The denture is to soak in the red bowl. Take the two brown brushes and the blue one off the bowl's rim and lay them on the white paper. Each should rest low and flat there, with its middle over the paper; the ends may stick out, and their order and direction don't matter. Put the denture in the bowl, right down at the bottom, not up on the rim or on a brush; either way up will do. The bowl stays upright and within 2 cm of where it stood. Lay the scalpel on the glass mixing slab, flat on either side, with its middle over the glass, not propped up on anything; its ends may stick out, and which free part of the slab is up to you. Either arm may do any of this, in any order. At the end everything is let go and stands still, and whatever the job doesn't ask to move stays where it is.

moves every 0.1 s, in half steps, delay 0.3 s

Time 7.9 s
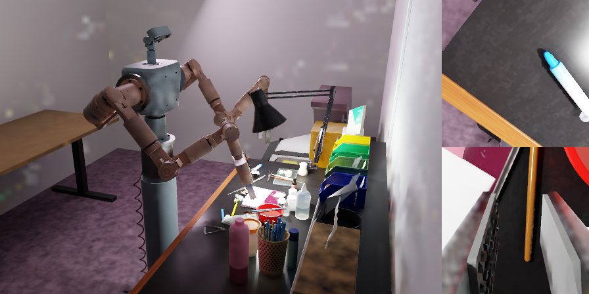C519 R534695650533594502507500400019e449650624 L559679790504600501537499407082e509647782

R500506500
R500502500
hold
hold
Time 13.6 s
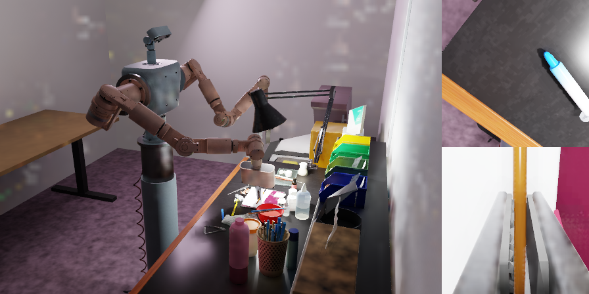C519 R544708673512594532593500463009e465630631 L559679790504600501537499407082e509647782

hold
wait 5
R502476499
R501450497500502500500
R507434468496520501500
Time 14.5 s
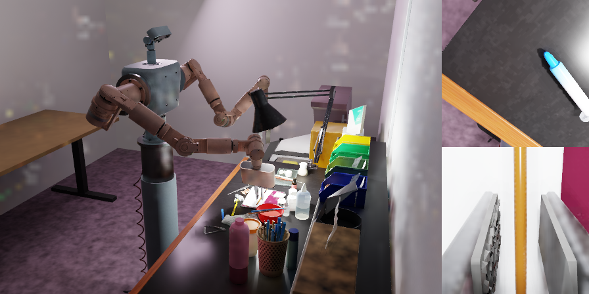C519 R544708673513594532593500463017e465629631 L559679790504600501537499407082e509647782

R515428437494538502500
R521442416496548499505
R520458403496554499505
R521462399496556499505
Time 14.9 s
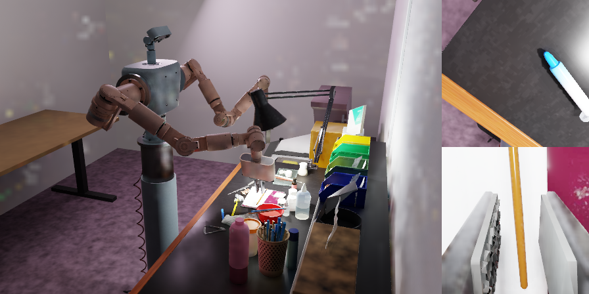C519 R544697670514594530588502452017e465629629 L559679790504600501537499407082e509647782

R521464401497556499500
R520468403501554497500
R519472406501552496500
R514500427501540496500
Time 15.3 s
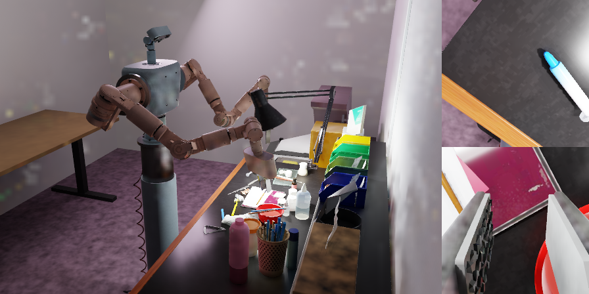C519 R549687651525595519561500421024e464629620 L559679790504600501537499407082e509647782

R511524449501528496500
R504532475502514499500
R500528494
R497520499
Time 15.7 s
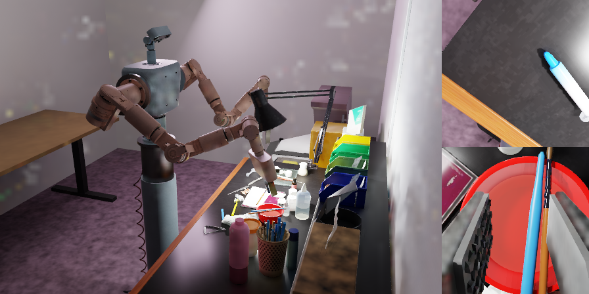C519 R553684634532594510530500405025e462631615 L559679790504600501537499407082e509647782

R498514501
R500506500
hold
hold
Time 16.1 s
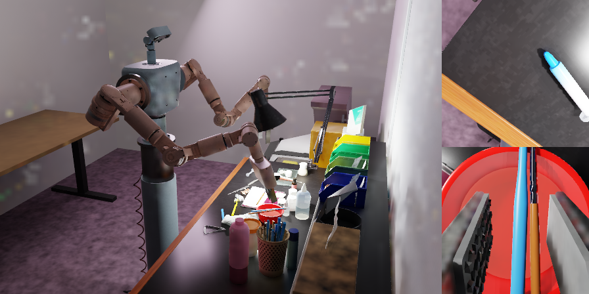C519 R553689632533594509526500404025e460633615 L559679790504600501537499407082e509647782

hold
R501524496
R501548491497502499500
R498546494
R497534499
